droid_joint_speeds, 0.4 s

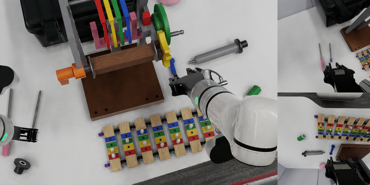R joints 19 120 -141 -84 -14 63 247, 376 -105 80, 62 2 -79, -7 100 -3, 28. L joints -36 -86 136 74 124 56 163, 348 251 59, 17 -7 -98, -36 -93 0, 28. Camera 110 69 822, 32 -9 -94, -27 -96 0

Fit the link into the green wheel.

[0.11, -0.01, -0.13, 0.13, -0.02, -0.02, 0.32, 0.52, 0.00, 0.00, 0.00, 0.00, 0.00, 0.00, 0.00, 0.53]
